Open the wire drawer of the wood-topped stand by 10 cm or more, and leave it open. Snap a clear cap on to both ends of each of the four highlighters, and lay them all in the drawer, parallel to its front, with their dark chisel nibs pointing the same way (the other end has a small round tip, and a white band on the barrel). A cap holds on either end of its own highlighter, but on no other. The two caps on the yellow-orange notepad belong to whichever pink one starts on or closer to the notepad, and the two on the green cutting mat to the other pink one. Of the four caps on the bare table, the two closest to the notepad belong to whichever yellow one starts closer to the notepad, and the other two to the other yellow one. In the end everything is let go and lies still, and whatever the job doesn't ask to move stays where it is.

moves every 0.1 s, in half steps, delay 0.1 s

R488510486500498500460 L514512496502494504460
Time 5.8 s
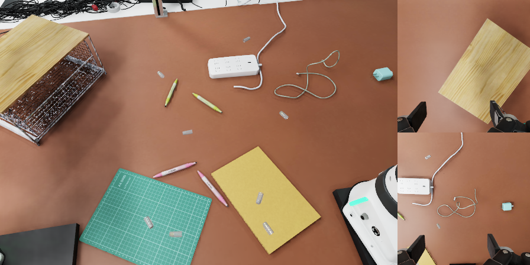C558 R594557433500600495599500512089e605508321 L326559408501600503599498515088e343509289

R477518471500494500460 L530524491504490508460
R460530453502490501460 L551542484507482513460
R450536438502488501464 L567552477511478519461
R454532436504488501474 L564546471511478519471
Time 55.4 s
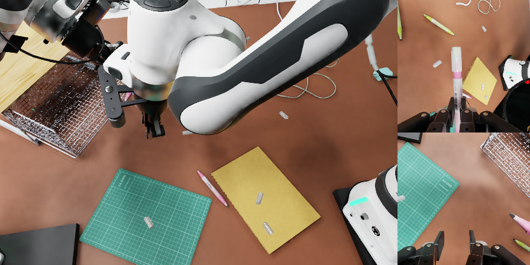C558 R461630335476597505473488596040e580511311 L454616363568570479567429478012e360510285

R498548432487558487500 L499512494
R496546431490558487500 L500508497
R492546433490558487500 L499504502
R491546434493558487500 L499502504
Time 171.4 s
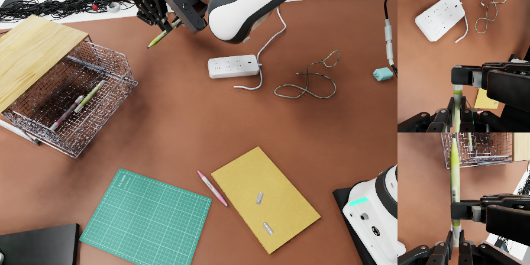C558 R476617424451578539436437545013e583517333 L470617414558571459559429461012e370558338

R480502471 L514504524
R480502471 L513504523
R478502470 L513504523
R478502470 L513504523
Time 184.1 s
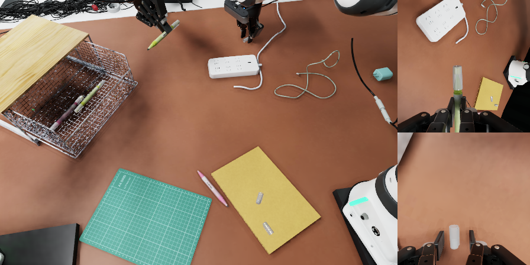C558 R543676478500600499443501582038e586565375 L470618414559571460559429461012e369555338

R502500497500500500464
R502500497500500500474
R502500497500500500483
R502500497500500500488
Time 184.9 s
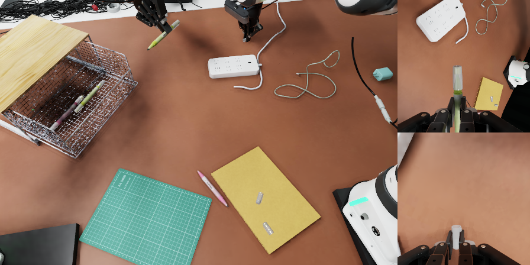C558 R543676478500600499443501582013e586565375 L470618414559571460559429461012e369555338

hold
hold
R498480503
R498460503
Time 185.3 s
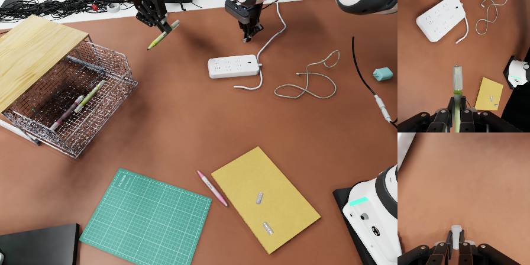C558 R544676477500600499443501582013e586565375 L470618414559571460559429461012e369555338

R491430493500512503490
R485408480502526504490
R470410454501538506490
R462420432499544507490
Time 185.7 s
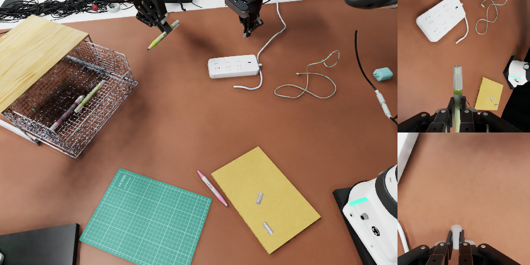C558 R542669477499600501449499586013e587559373 L470618414559571460559429461012e369555338

R465444434501536506490
R463458427501536506490
R458466424501540506490
R467472436502534504490
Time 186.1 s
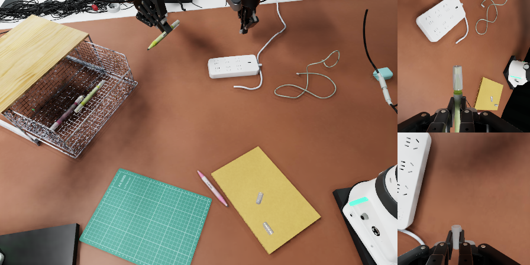C558 R537660469496600501468498595013e586548367 L470618414559571460559429461012e369555338

R462470432503536505490
R459468429502540507490
R467470441503536505490
R466468437502538504490
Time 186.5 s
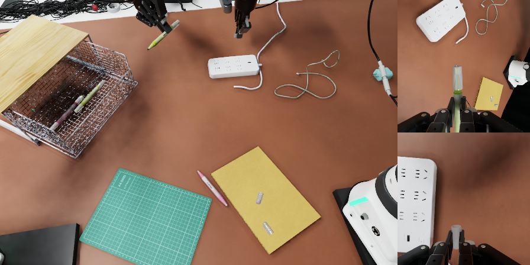C558 R531658460494600502484497599013e586540362 L470618414559571460559429461012e369555338

R462464435502540507490
R467468446502534507490
R463466440502536507490
R460466438502540507490
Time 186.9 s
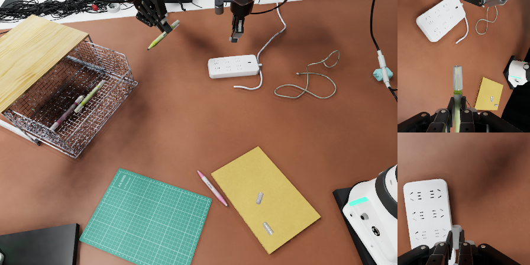C558 R525654449491600504505497600013e584533355 L470618414559571460559429461012e369555338

R465470447503536505490
R459468442502538507490
R456464437501540508490
R464468449502534507490
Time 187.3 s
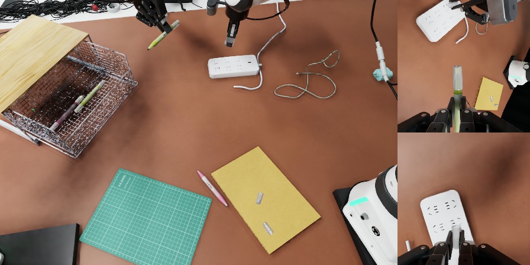C558 R519651440489599506524497597013e583528349 L470618414559571460559429461012e369555338

R459466445501536508490
R456464440501540508490
R460468451501534508490
R457466445501536508490
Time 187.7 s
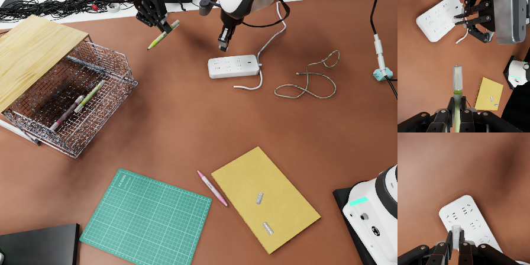C558 R514648430486599507542499591013e582523343 L470618414559571460559429461012e369555338

R453464440500540510490
R460468451499534507490
R457464445500536510490
R452462442499540512490
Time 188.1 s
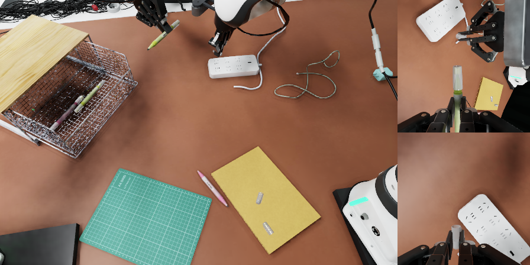C558 R508645421484598509559502581013e582519337 L470618414559571460559429461012e369555338

R458466454500534510490
R453466447500536510490
R449464442499538512490
R454468451498532509490
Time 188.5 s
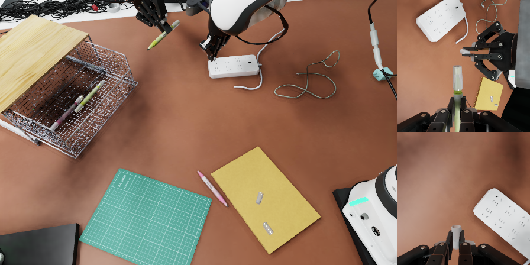C558 R502642412482598511573506568013e582517331 L470618414559571460559429461012e369555338

R451466446497534510490
R448462443496538512490
R455466454497534510490
R450466447499536512490
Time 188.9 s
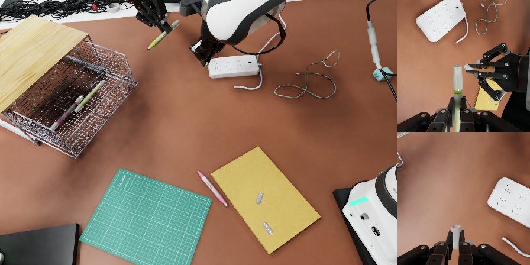C558 R496639403480597513584510554013e582514326 L470618414559571460559429461012e369555338

R446464442497538513490
R453468453497532510490
R451466446497534510490
R448462443496538512490
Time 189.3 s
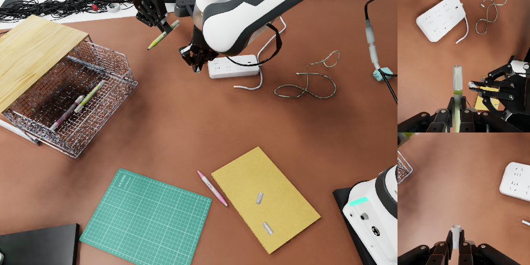C558 R490636394477596514591516537013e583513322 L470618414559571460559429461012e369555338

R454466456498532509490
R451466449497534510490
R447464445499536512490
R454468456497530510490
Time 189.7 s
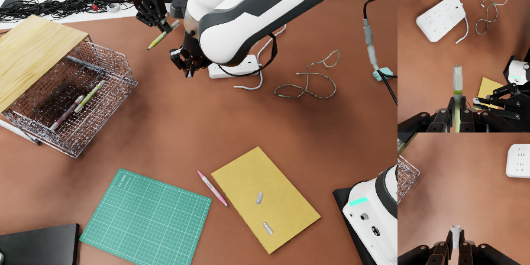C558 R484632385475596515596522518013e583511318 L470618414559571460559429461012e369555338

R447466448497532510490
R443464447496536512490
R448466456497532510490
R432464467496534512490
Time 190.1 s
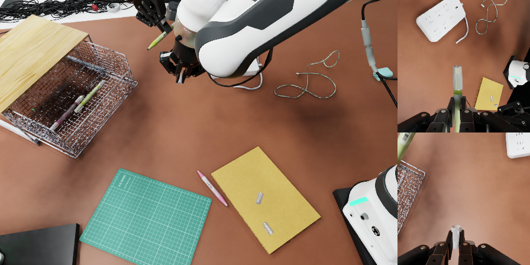C558 R478629377473595517596527500013e584511315 L470618414559571460559429461012e369555338

R418460481494538513490
R424464493496530512490
R407462511496532512490
R396466525493536512490
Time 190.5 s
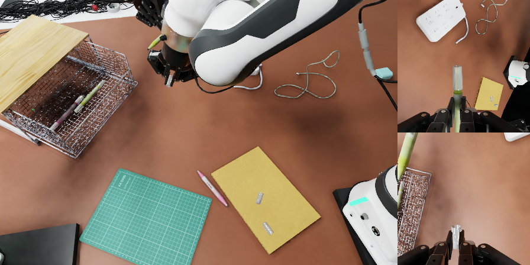C558 R471625372470593520593533482013e583511314 L470618414559571460559429461012e369555338

R404476531494530511490
R399480540493532509490
R400482546491534508490
R408484545492530507490
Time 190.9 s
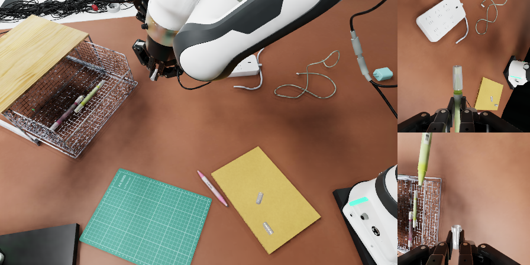C558 R462620374466592521585539465013e580512315 L470618414559571460559429461012e369555338

R421484552493524505490
R435488553495520503490
R447488555496518502490
R455492541497512500490
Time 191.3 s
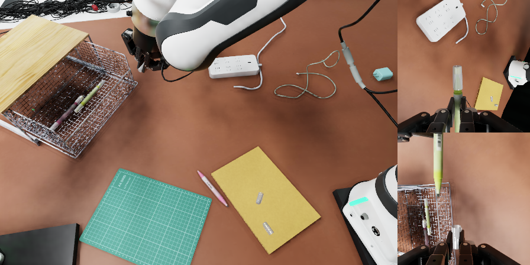C558 R455618379465591523578542454013e575515318 L470618414559571460559429461012e369555338

R466494534498506499490
R475496529
R480498528
R483498528
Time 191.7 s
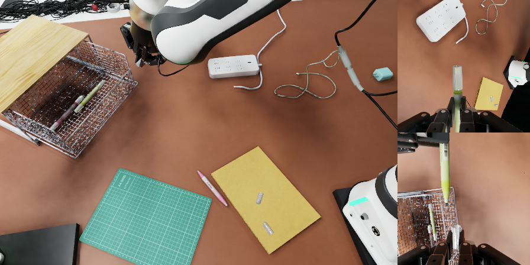C558 R453618384465591524575542450013e573516320 L470618414559571460559429461012e369555338

R485496526
R485496526
R485496526
R483496522
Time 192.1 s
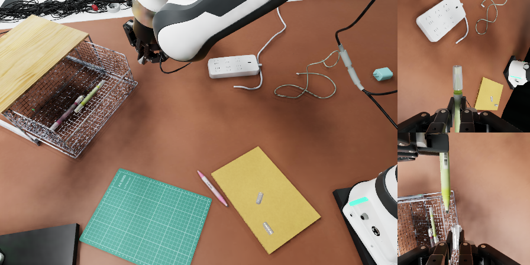C558 R455618387465591525574542448013e574516320 L470618414559571460559429461012e369555338

R479496517
R477496513
R476496511497496498490
R476496511497494498490
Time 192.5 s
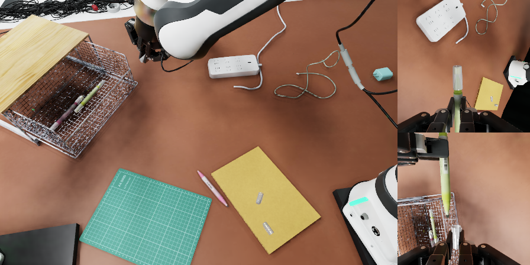C558 R455618388465591525574542448013e574516321 L470618414559571460559429461012e369555338

R476496511498494496490
R476494511
R476492511
R481492508
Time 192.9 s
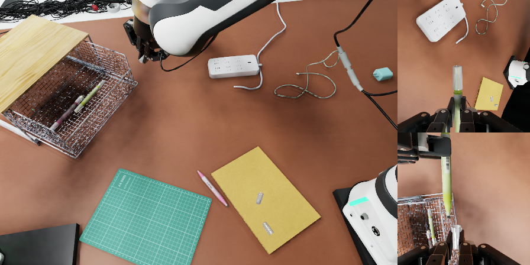C558 R454619388467592523576540449013e572517321 L470618414559571460559429461012e369555338

R488492503
R496494499
R500496497
R502498494
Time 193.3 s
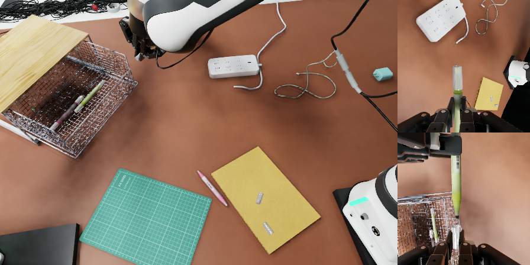C558 R452618390467591523576541449013e571518322 L470618414559571460559429461012e369555338

R504498495
R504498495
R505498497
R505498497
R505498497
R505498497
R505498497
R504498498
R504498498
R504498498
R504500498
R504500498
R504500498
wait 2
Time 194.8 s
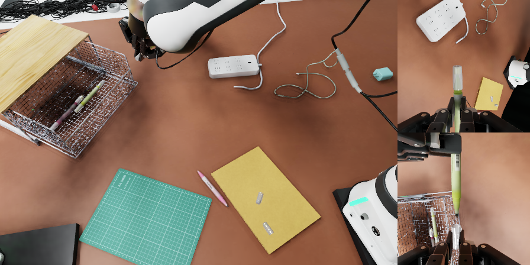C558 R452617389466591523576541450013e571518322 L470618414559571460559429461012e369555338

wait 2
R503502502
R506504505
R507504508
R507502511
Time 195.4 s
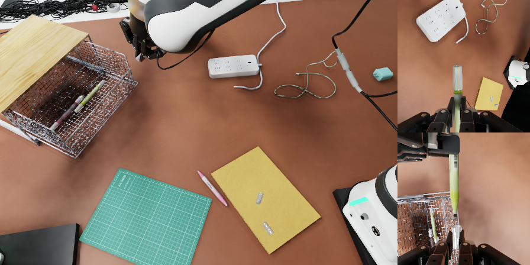C558 R453618389467592523576540449013e572518322 L470618414559571460559429461012e369555338

R504500511
R502500507
R501500506
R501500506
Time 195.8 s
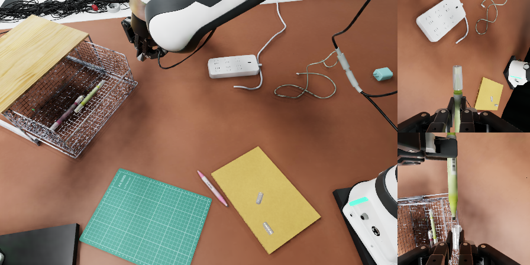C558 R453618390467592523576540449013e572518322 L470618414559571460559429461012e369555338

R501498506
R499498504
R499498504
R499500504
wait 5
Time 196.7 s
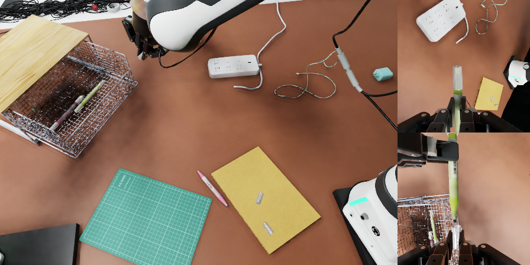C558 R454618390467591523576540449013e572517322 L470618414559571460559429461012e369555338

hold
R499500502
R502500507
R503500510
R504500511
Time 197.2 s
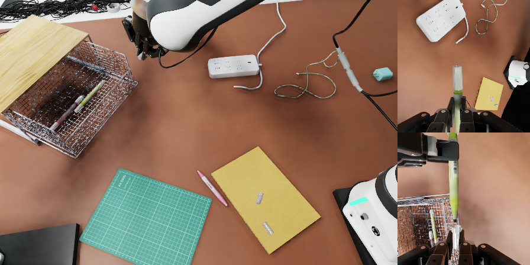C558 R454618390466591523576541449013e572517322 L470618414559571460559429461012e369555338

R504500508
R504502508
R506502512
R509502515
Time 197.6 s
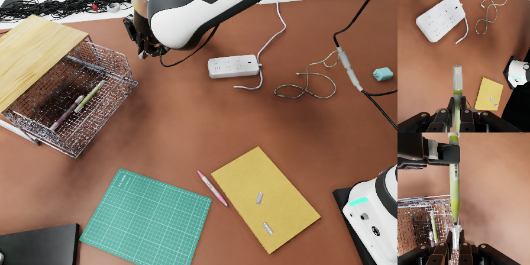C558 R454618391466591523576541449013e572517322 L470618414559571461559429461012e369555338

R512502517
R512502520
R514502518
R512502517
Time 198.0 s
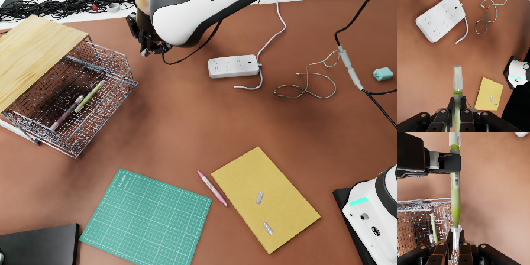C558 R456618394466591523576541449013e573517323 L470618414559571460559429461012e369555338

R512500517
R512500517
R512500517 L495502496
R512500517 L493502492
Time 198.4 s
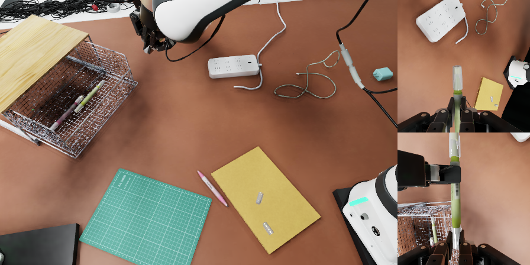C558 R457618397466591523576541449013e573517324 L470618414559571461559429461012e369555338

R510500513 L493502492
R514500518 L490502487
R517502524 L488502480
R520502526 L484502475
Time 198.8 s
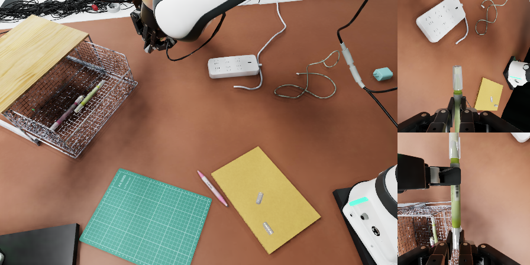C558 R458618397466591522576541450013e573517324 L470618414559570461559429462012e369555338

R519500528 L481500472
R519500525 L482500471
R517500526 L482500471
R519500528 L484500472
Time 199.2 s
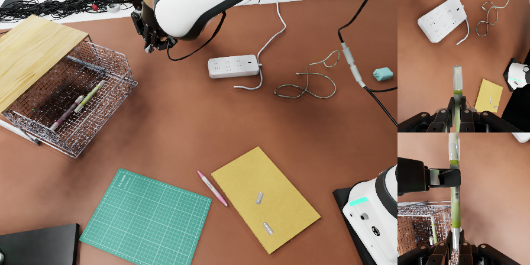C558 R458618397465591522577541450013e573517324 L470618414560571462560429463012e368553337

R520500529 L485500473500506500490
R520500529 L485500473500506500490
R520500529 L485500473500506500490
R520500529 L485500473500506500490
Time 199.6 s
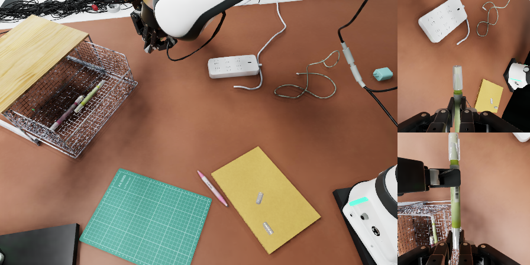C558 R458618397465591522577541450013e573517324 L469618414560571462560429463012e368552337

R520500529 L485500473500506500490
R522500530 L487500474500506500490
R522500530 L487500474500508500490
R522500530 L487500474500508500490
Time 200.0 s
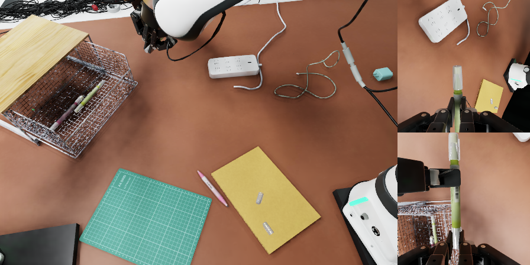C558 R458618397465591522577541451013e573517324 L469618414560571463560429463012e368552337

R520500523 L492500481500508500490
R516500518 L497500490500508500490
R514500514 L501500496500508500490
R513500510 L504500501500508500490
R514500508501504498528 L504500501500506500490
R514502508501504498528 L504502501500506500490
R514502508501504498527 L504502498
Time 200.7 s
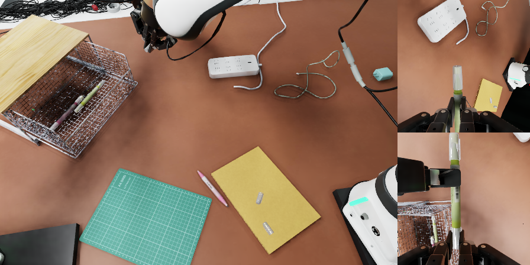C558 R458618397465591522576541450018e573517324 L469618414560570461560429463012e368553337

R511500506501504498518 L506502499
R508498503501504498508 L507502501
R506498502 L507502501
R504498501 L509500502
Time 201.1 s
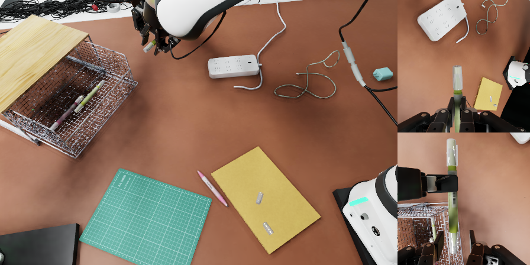C558 R459618398465591522576541450040e574517324 L469618413559570461560429463012e368554337

R504498501 L506500502
L504500501
hold
hold
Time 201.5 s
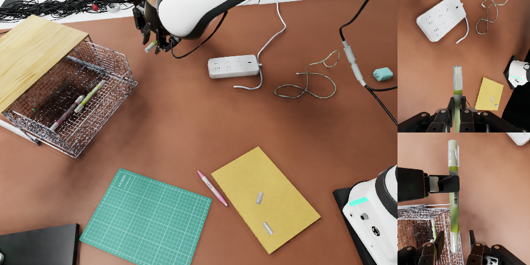C558 R459618399465591523576541449040e574517324 L470618414559571461559429461012e369555338

hold
R505482491
R510464485
R527460463501498496500
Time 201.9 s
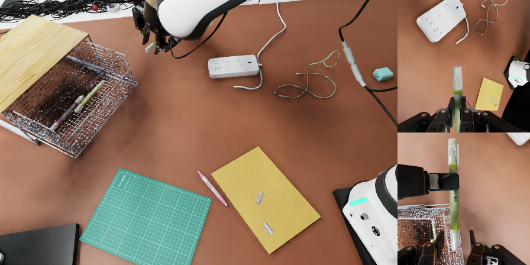C558 R459617398466591523575541449040e574517324 L470618414559571461559429461012e369555338

R547464440500498490500
R550474437500498490500
R557496431500498487500 L488502493502500501490
R563514430500498487500 L476504489503500505490
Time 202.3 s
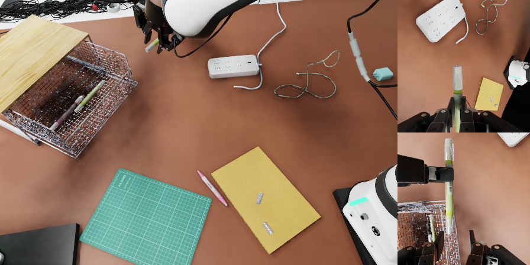C558 R463612391468592524577540450040e579513319 L470618414559571460559429461012e369555338

R568528427501498486500 L465506483504500508490
R556526442501498488500 L466506481504498508490
R554526441500498490500 L453506473507498511490
R554526438500498490500 L440510466509496515490
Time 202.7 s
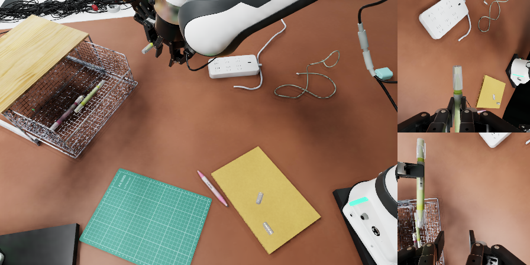C558 R471615382473593524580536451040e584510314 L467619413557572460560430461012e368553337

R559530432501498488500 L425514459512496517490
R546524442502498491500 L433512462510496516490
R548524439502498491500 L421514455512496520490
R550524437502498491500 L409518451513496523490
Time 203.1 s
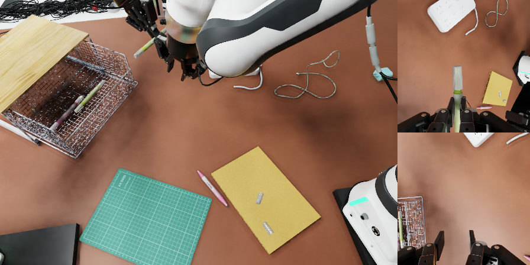C558 R479620373478594525582531452040e589508310 L461620409553576463564435459012e364545333

R555528431503496490500 L397522447516494525490
R543522442502496491500 L409518454514494521490
R544522441502496491500 L404518450514494521490
R547524440502498491500 L400518449515494522490
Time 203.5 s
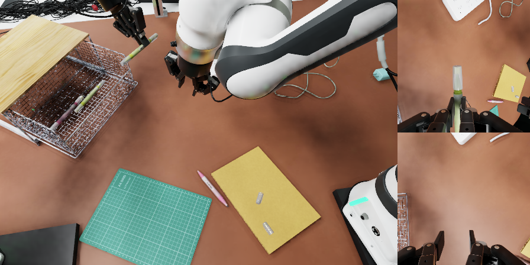C558 R486625364483595525584528453040e592507307 L452622404546582466570443457012e361535327

R553528433503498490500 L393522446517494524490
R545522444502498491500 L408518452515494520490
R544522441502498491500 L404516450515494520490
R546522439502496491500 L400516449517494521490
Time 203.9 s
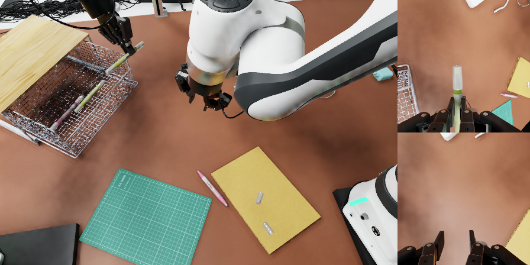C558 R492629356486596526585525454040e595506304 L443625399540587470574451455012e359528320

R551526433501496488500 L391518447517492524490
R542520444503498490500 L406514454515494520490
R543520442503498490500 L405512453515492520490
R544522441503498490500 L402512450515492520490
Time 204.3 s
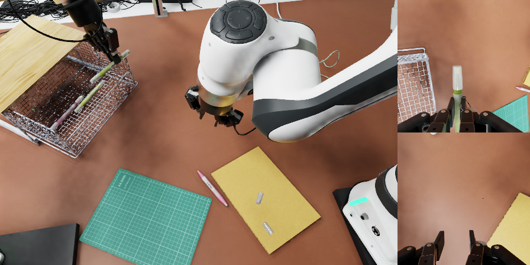C558 R499635346491596526587520455040e599506300 L431628393530592476579461453012e358520311

R549528434503496487500 L394516447517492521490
R539522447503496490500 L409512454515490517490
R541520445503498490500 L408510452516490518490
R545522444503498490500 L403510452518490519490
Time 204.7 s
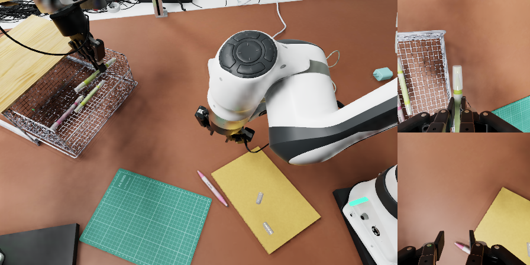C558 R506639337495596527588516456040e601506298 L420630388523595480582471451012e356515302

R551524436503498487500 L396512448518490522490
R542518447503496490500 L411508455516488518490
R542518447503496490500 L411518455516488518490
R545520444503498490500 L411528455518488519490
